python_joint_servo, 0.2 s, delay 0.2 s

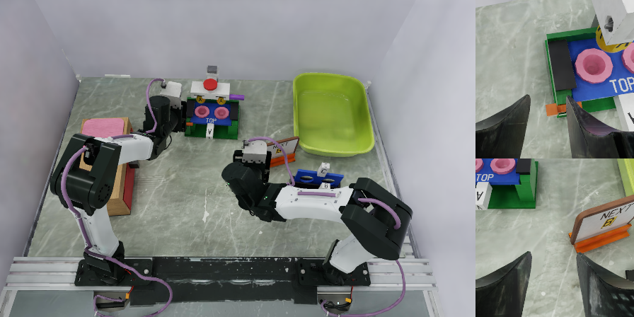R joints 60 89 41 14 59 27, 299 -72 135, 96 -7 -28, -7 -100 3, 49. L joints -18 106 56 27 -5 -2, 486 161 104, 90 -20 -39, -22 -98 0, 40. Camera -178 0 946, 51 -3 -86, -1 -100 4
right.servo_j([1.042, 1.553, 0.723, 0.243, 1.033, 0.480])
right.gripper.move(0.049)
left.servo_j([-0.322, 1.851, 0.971, 0.478, -0.086, -0.038])
left.gripper.move(0.040)

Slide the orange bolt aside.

right.servo_j([1.042, 1.546, 0.737, 0.247, 1.033, 0.479])
right.gripper.move(0.050)
left.servo_j([-0.312, 1.872, 0.964, 0.476, -0.080, -0.039])
